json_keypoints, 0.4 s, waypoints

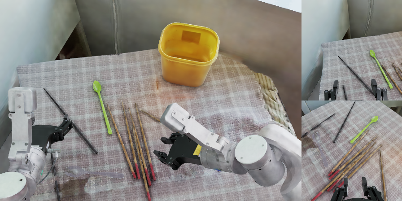R 385 -14 92, 42 60 -68, 81 -59 -3, 29. L 468 241 146, 81 -9 -58, -13 -99 -3, 70. Camera 140 52 853, 44 -6 -90, -14 -99 0
{"right": {"points": [334.7, -85.9, 174.0, 365.2, 0.8, 93.0, 404.8, -28.3, 91.7]}, "left": {"points": [370.7, 251.7, 215.2, 462.1, 196.8, 144.1, 473.8, 286.0, 147.2]}}

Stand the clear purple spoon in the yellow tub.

{"right": {"points": [331.9, 12.4, 132.7, 327.3, 98.3, 45.5, 374.8, 87.1, 45.7]}}
